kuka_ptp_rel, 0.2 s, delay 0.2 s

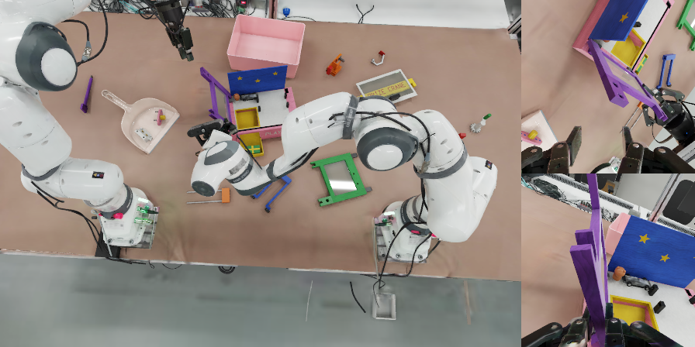R joints 57 51 36 -82 -92 95 103, 301 167 166, 87 -3 -49, 17 -92 36, 13. L joints -2 15 -16 -96 -18 86 30, 468 295 314, -50 -23 -83, -56 -65 52, 44. Camera -207 10 1090, 32 1 -95, 5 -100 1

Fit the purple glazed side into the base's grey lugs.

R: PTP_REL {A1 -1.66, A2 -2.21, A3 0.05, A4 -3.48, A5 -0.97, A6 3.07, A7 4.99}
R: GRIP(0.4)
L: GRIP(44.8)
